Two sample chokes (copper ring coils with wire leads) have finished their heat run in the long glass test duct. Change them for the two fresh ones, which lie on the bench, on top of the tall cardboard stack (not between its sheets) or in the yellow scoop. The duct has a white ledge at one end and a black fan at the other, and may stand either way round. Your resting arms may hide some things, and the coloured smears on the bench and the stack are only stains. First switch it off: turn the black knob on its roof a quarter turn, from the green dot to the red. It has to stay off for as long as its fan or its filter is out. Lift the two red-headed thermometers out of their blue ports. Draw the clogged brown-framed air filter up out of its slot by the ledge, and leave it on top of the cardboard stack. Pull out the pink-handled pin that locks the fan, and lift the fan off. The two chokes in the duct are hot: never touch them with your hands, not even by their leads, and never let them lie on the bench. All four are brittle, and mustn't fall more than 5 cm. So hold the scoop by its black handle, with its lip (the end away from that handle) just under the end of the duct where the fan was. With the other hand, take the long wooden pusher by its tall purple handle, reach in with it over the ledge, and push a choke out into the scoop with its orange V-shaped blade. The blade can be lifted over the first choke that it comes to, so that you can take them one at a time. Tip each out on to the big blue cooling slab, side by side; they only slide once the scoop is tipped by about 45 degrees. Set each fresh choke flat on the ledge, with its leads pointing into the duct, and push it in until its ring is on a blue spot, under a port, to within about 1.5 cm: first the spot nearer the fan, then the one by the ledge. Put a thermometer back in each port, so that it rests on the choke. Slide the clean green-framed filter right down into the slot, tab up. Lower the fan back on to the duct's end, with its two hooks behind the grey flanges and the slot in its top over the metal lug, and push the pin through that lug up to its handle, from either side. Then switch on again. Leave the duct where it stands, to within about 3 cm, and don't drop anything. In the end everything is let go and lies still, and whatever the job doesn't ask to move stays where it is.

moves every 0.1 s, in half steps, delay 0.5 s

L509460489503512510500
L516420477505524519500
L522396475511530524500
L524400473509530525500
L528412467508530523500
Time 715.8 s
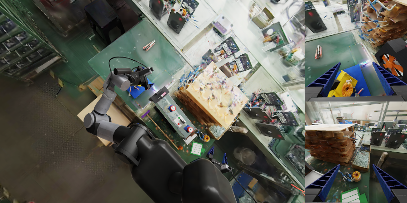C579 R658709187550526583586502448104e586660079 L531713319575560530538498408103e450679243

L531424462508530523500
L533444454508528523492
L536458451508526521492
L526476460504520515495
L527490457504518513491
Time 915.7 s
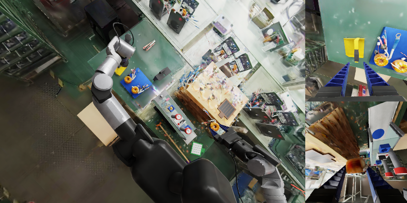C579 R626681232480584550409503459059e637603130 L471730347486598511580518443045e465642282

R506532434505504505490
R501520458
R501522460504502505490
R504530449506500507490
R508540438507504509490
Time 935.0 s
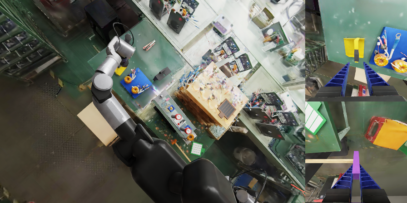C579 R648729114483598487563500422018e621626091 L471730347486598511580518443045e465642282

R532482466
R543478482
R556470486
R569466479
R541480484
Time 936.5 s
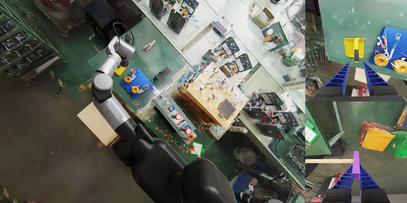C579 R678713106485598485564498423018e635614112 L471730347486598511580518443045e465642282

R512496513
R511496511
R511496509498498499490
R509496510
R509496510
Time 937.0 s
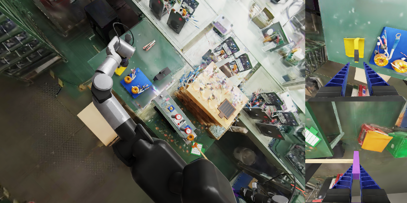C579 R683711110486598484563496422018e638612120 L471730347486598511580518443045e465642282

R505498505
hold
hold
hold
R487500520
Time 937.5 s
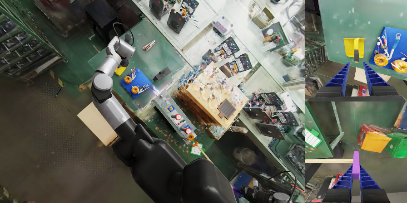C579 R685710113487598483564495423018e639613123 L471730347486598511580518443045e465642282

R470500540
R460502551
R460502549
R460500551
R457502554
R460502549
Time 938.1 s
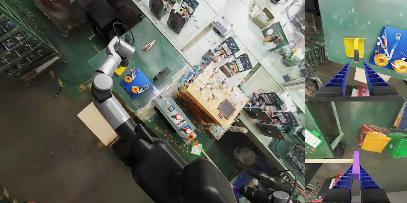C579 R684710116487598482563494423018e639612123 L471730347486598511580518443045e465642282

R466500541
R474500534
R487500520
R488500516
R486500518
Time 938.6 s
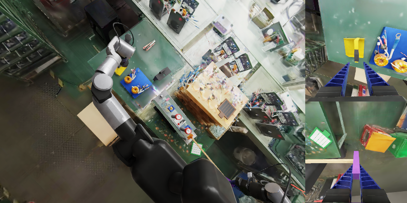C579 R674710128487598482563494423018e636607121 L471730347486598511580518443045e465642282

R487500520
R490500515
R491500513
R491500513
R492500515
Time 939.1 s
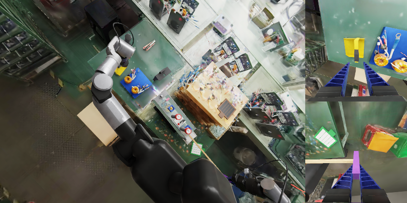C579 R668710134487598482564494423018e635605122 L471730347486598511580518443045e465642282

R492500515
R494500510e501504496
R498500507e500504494
R497502505
R499502502
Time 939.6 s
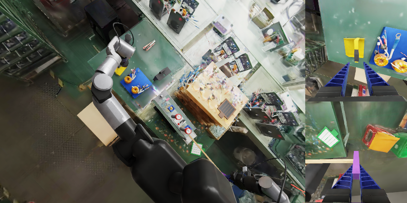C579 R666710137487598482564494423018e635604123 L471730347486598511580518443045e465642282

R499500502
R499500504
R499500504
R499500504
R499500504
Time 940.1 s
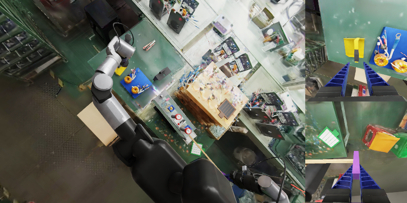C579 R665710138487598482564494423018e635604122 L471730347486598511580518443045e465641282

R499500504
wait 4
R517500479 L518482483500502500500
R534500457 L535466463498502499500
R542498443 L543458459496506499500
R530498458 L529474469
R517504458501498502490 L531472469
R513512449502496506490 L537464461498502501500
R511516437502496506490 L543458459496506501500
R508510454 L529472469
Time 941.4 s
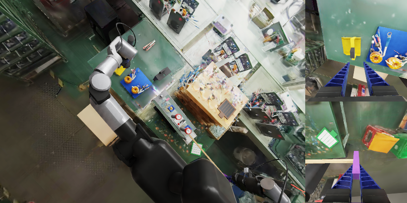C579 R669710134487598483564495423018e635605121 L476726342487599510580517442045e463636281

R482520466499496504490 L529472469
R462532467500492508490 L537466461498502501500
R451540464503490510490 L542460457496506501500
R466528474502492508490 L526474468
R462526490501496504490 L527472470
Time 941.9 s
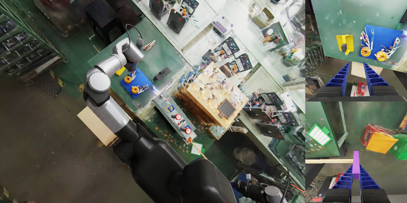C579 R674712123485598485566499425018e636609118 L484717333487599508578516440045e463623279

R454532500 L535464461498502499500
R441540506 L543458459496504499500
R460528505501498504490 L527474470
R460526511501500502490 L531472471
R455530517498504499490e494512485 L537462463498504501500
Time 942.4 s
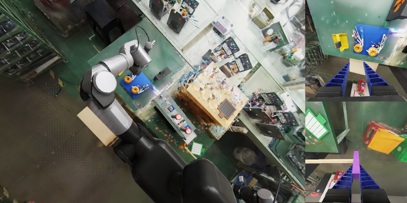C579 R666719117481597486569503428018e634612111 L493709324487599506577514438045e469609277

R442534524500504500490 L542458457496506499500
R463524517 L531470471
R461524515499502498490 L531470471
R455530517 L539462460498502501500
R442534522498502501490e520480542 L546456458498506501500
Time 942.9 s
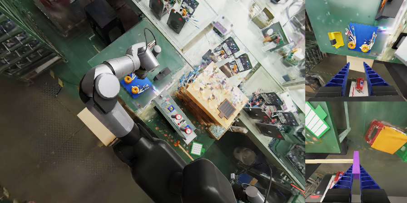C579 R655727120481597486568503427018e632615106 L502701315487599504576513436045e472601274

R460522511 L531470471
R458520512496502501490 L529472469498502501500
R454524521498502499490 L535464461496502499500
R448526529499500498490 L543458459
R462518519 L529472471498502501500
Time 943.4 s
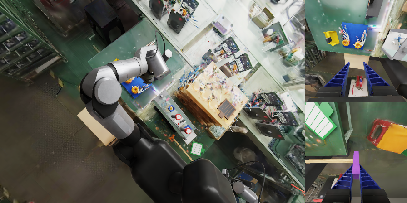C579 R644735127483598488565502424018e633615108 L511691306487599502575511434045e474596271

R463512525 L529472469498504501500
R460512536 L535464461496504501500
R452512544 L543458459
R466510528498498501490 L530472473
R477512521 L530472473498502501500
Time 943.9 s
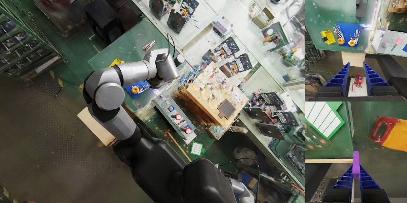C579 R633741133484598488562500421018e638612119 L520683297488599500573509433045e478591269

R479516520 L535464463496502501500
R475518523 L543458459498504501500
R483512515 L530472473
R490516507 L533478470498502499500
R495520504 L540476458
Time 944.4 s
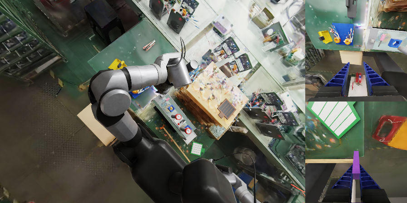C579 R624744142484598487561500421018e642613132 L529674288487599498572507431045e483586266

R497524503 L547472454498504501500
R499516502 L533482468
R500508500 L535494468498502501505
R504502499 L544500457496502499505
R504500499 L553500450
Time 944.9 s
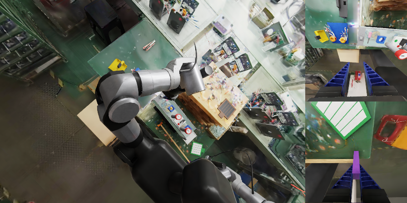C579 R620748147484598487561500421018e644616141 L538667278488599495570505429045e490582263

R503500497 L538500465498502501500e537488483
R503500497 L536510467498504501500
R503500497 L543520461
R503500497 L547522454496504499500
R503500497 L534516466
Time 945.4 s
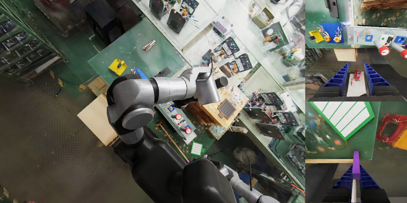C579 R619750147483598487561500421018e645618144 L548664267487599493569503427050e499579260

R503500497 L529514471498502501508
R503500497 L527514472500500500508
R503500497 L525514477500502500505e523512514
L520510482e516516520
L517508481
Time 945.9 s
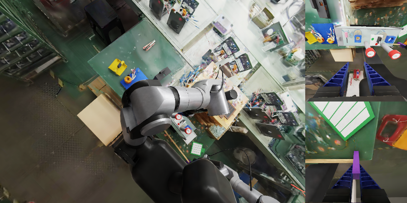C579 R619751147483598487561500421018e645618144 L559667257487599491567502425050e510577256

L515506486498500501500
L511506489
L510504493
L509502493e504510515
L509504493499502498500e503512518
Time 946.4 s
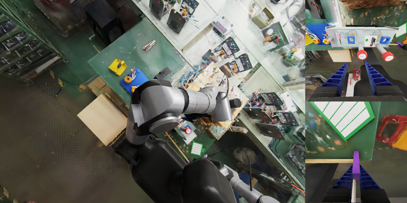C579 R619750147484598487562500421018e644618144 L565670251487599490566501425057e516579257

L507504490
L508504492
L505502495
hold
Le501506510
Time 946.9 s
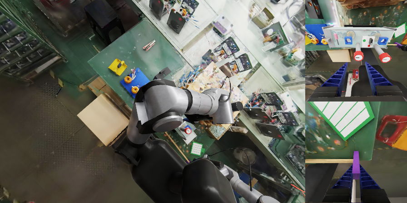C579 R619750147484598487562500422018e644618144 L567671249487599490566501425057e518580258

Le501506510
hold
hold
hold
R500500500500500500528 L498522499498492501500
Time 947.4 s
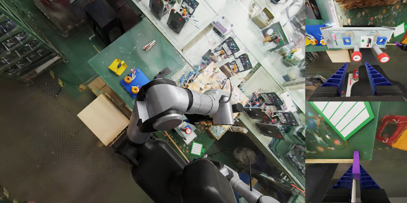C579 R619750147484598487562500422018e644618144 L568672248487599490565501424057e519580259

R500500500500500500528 L495544495498486501500
R499500502500500500522 L491552496501490502500
R499500502 L491546496
L493528496501500502463e504512515
L493510498499500502463e499510513
L499500496498502501476
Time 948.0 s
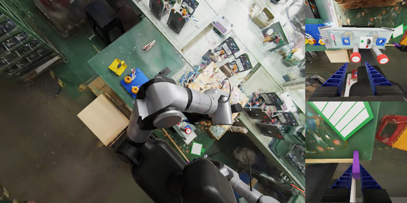C579 R619751147484598487562500422031e644618144 L569674248488599488568500427057e519582260

L499500498500502500485
L500500500500500500485
L500500500500500500485
R504476505
R506456507
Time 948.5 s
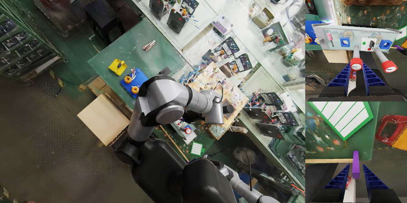C579 R619751147484598487562499421044e644618144 L567682247488599488570500429036e520584263

R508456506
R502476501
R502480501 Le495508512
R502476499 Le496510514
R502478501
R502482499
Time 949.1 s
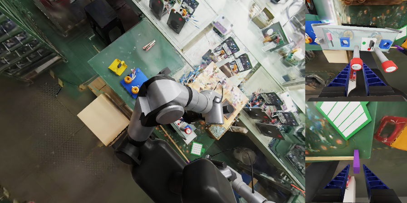C579 R620745148484598487562499422044e643614141 L567682247488599488570500428036e520584263

R500486500
R500488500
R500490500
R500490500
R499490498 Le497508511
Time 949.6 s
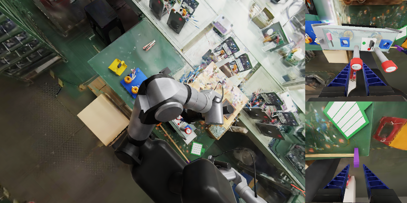C579 R621739149484598487562499422044e641610136 L567682247488599488570500428036e520585264

R499490498 Le496510514
R499496498
hold
hold
hold
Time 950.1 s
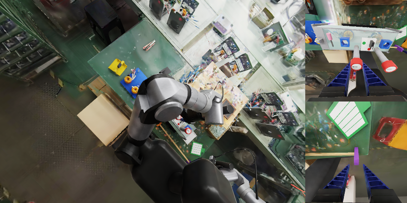C579 R622736149484598487562499422044e640608134 L567682247488599488570500428036e520585265

L498474501
L498448501
L504450513
L499466527
L494484539
L495494541
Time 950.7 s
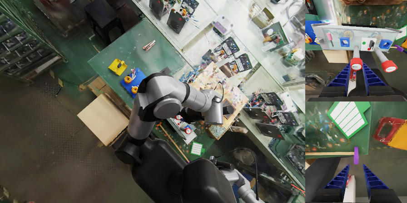C579 R622735149484598487562499422044e640607133 L567681247487598488570501429036e519586266

L495500533
L495502526
L494502524
L496502522
L497500518
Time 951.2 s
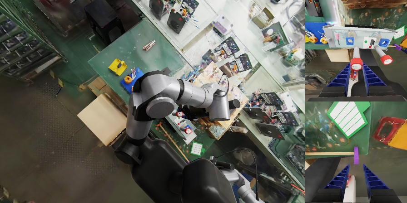C579 R622735149484598487562500422044e640607133 L566672252488599488570500428036e515585267

L497500513
L497502511
L498502509
L498504507
L499508504
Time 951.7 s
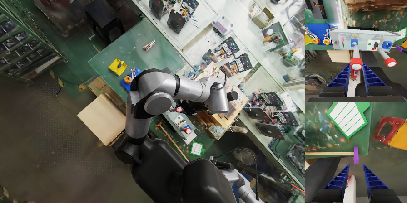C579 R622736149484598487562500422044e640607133 L565672259488599488570500428036e514587269

L499510504
L501508502
L500504500
hold
hold
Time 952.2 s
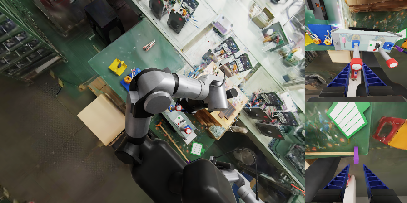C579 R622736149484598487562500422044e640607133 L564673261488599488570500428036e513587270

L501506502
L501510502
L499510502502500501490
L498508501
L500510500
L500510500
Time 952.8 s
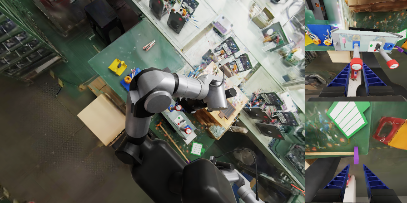C579 R622736149484598487562500422044e640607133 L564674261488599488570500429036e513588270

L500510500
L500510500
L498512501
L498512501
L498512501
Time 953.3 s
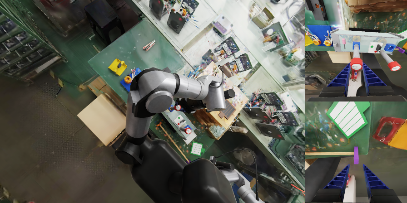C579 R622736149484598487562500422044e640607133 L565676261488599489570501428036e514588270

L500512500
L500512500
L500512500
L498512501
L498512501
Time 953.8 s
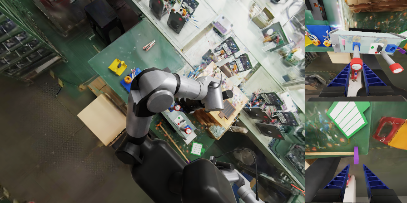C579 R622736149484598487562500422044e640607133 L565678261488599489570501428036e515588270

L498512501
L500510500
L500510500
L501510502
L498512501
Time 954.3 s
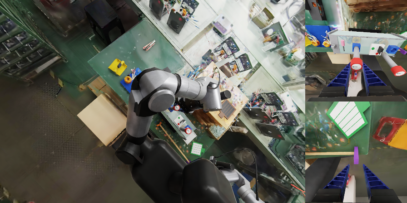C579 R622736149484598487562500422044e640607133 L565681261487599489570501428036e515589271

L498512501
L498512501
L500512500
L500512500
L498512501
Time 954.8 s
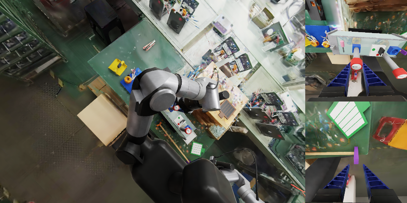C579 R622736149484598487562500422044e640607133 L565683261487599489570501428036e516589271

L498512501
L498512501
L500512500
L500510500
L498510501
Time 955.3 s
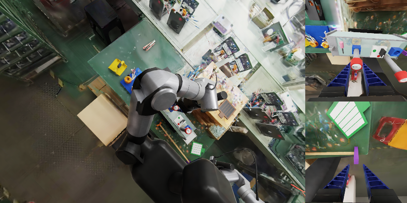C579 R622736149484598487562500422044e640607133 L565686261487599489570501428036e517590272

L498512501
L500512500
L500512500
L498512501
L498512501
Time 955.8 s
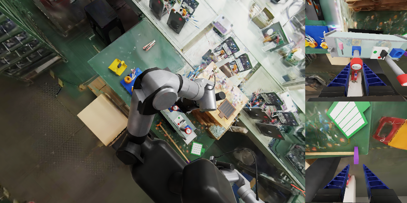C579 R622736149484598487562500422044e640607133 L565688261487599489570501428036e518591272

L500510500
L500510500
L498510501
L498512501
L500512500
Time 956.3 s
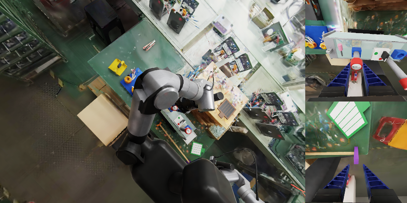C579 R622736149484598487562500422044e640607133 L565691261487599489570501428036e518592272

L500512500
L498512501e498510509
L498512501e498510509
L500510500
L500510500
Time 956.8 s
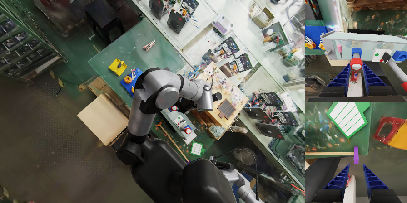C579 R622736149484598487562500422044e640607133 L565693261487599489570501428036e519592273

L500510500
L500510500
L500510500
L500510500
L500512500
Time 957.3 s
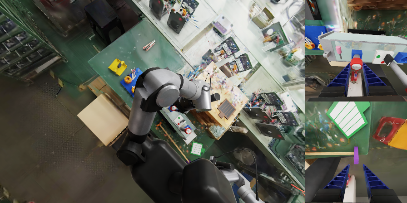C579 R622736149484598487562500422044e640607133 L564696261487599489570501429036e520594274

L500512500
L500500500
hold
L500498500
hold
